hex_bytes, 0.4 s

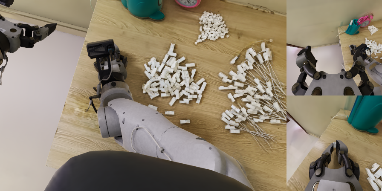R -99 1015 321, -17 41 90, 98 0 19, 7. L -253 768 321, 30 59 75, 92 2 -38, 121. Camera 1041, 0 98 18, 100 0 0

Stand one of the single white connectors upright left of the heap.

81580A80280180C7EED13800800800800800800000
